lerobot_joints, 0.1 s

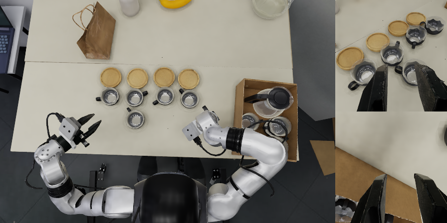R joints -117 -61 104 -34 15 47 72, 250 -137 134, 14 -23 -96, 82 57 -2, 25. L joints 7 60 57 -25 -38 58 -71, 232 251 213, 69 -58 -44, -64 -77 1, 26. Camera 142 1 896, 18 2 -98, 3 -100 -1
{"right_j1.pos": -117.1, "right_j2.pos": -61.2, "right_j3.pos": 104.3, "right_j4.pos": -34.1, "right_j5.pos": 15.1, "right_j6.pos": 46.7, "right_j7.pos": 71.7, "right_grip.pos": 31, "left_j1.pos": 7.0, "left_j2.pos": 60.0, "left_j3.pos": 56.7, "left_j4.pos": -24.7, "left_j5.pos": -38.1, "left_j6.pos": 57.9, "left_j7.pos": -71.2, "left_grip.pos": 32}

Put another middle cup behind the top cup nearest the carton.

{"right_j1.pos": -118.5, "right_j2.pos": -70.5, "right_j3.pos": 107.5, "right_j4.pos": -36.1, "right_j5.pos": 14.4, "right_j6.pos": 46.9, "right_j7.pos": 73.7, "right_grip.pos": 33, "left_j1.pos": 7.0, "left_j2.pos": 60.0, "left_j3.pos": 56.7, "left_j4.pos": -24.7, "left_j5.pos": -38.1, "left_j6.pos": 57.9, "left_j7.pos": -71.2, "left_grip.pos": 32}
